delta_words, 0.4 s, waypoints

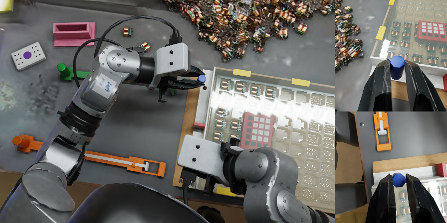R 51 628 54, -50 85 13, 28 1 96, 15. L 61 644 216, 90 44 0, 0 0 -100, 15. Camera 724, 0 97 23, 100 0 0

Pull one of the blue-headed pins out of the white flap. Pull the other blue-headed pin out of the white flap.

R right 6 up 16 ccw 1 tipright 2 close 15 L left 25 down 2 near 7 cw 1 tipleft 7 close 15
